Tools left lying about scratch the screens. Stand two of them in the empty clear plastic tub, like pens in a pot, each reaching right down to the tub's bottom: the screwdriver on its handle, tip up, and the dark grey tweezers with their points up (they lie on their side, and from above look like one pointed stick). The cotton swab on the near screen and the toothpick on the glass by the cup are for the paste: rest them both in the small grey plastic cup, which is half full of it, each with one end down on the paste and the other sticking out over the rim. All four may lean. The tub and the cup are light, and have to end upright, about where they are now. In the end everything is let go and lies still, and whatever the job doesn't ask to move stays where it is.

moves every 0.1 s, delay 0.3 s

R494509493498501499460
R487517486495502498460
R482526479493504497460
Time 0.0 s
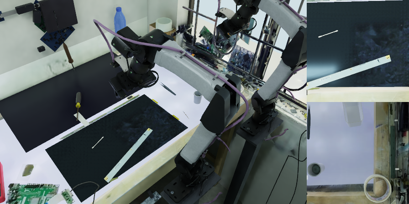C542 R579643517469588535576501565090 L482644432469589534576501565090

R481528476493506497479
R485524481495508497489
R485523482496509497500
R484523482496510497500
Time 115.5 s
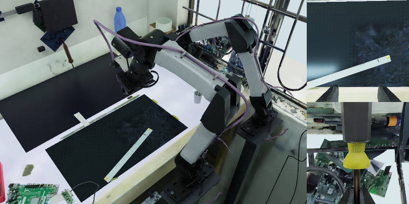C542 R560683552546555570420492559005 L482644432469589534576501565033

R497504503503500501496
R497502503503500501496
R498501503
R498501502
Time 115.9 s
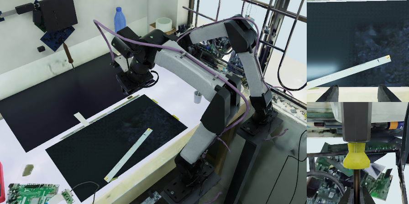C542 R560685552546555570420492559005 L482644432469589534576501565033

R498500502
R498500502
R499500502
R499500502
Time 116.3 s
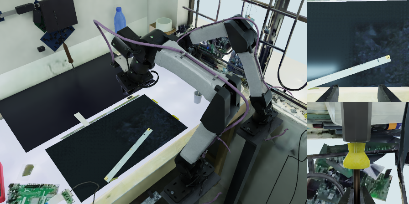C542 R560685552546554570420490559005 L482644432469589534576501565033

R498500502
R498500502
R498500502
R499500502
R499500502
R499500502
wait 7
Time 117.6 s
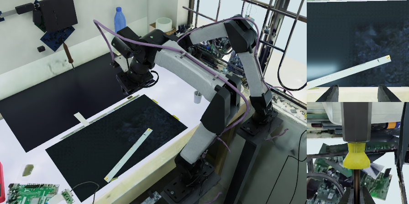C542 R560685552546554571420490559005 L482644432469589534576501565033

hold
R500502500
R500502500
hold
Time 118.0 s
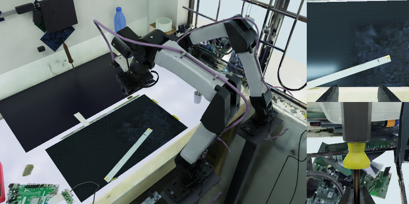C542 R560685553546553571420489559005 L482644432469589534576501565033

hold
hold
hold
R500500500500500500524
R500500500500500500524
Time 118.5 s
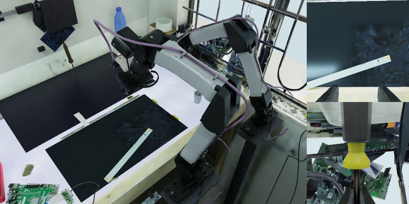C542 R560685553546553571420489559005 L482644432469589534576501565033

R500500500500500500517
hold
hold
hold
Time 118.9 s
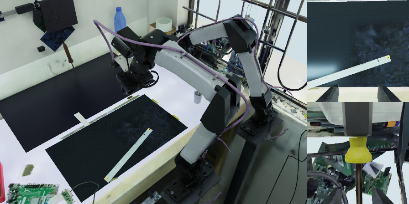C542 R560685553546553571420489559027 L482644432469589534576501565033

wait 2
R495489493499501502500
R491477486499501504500
R492466481499505510500
R495462477499508516500
R505466478498512521500
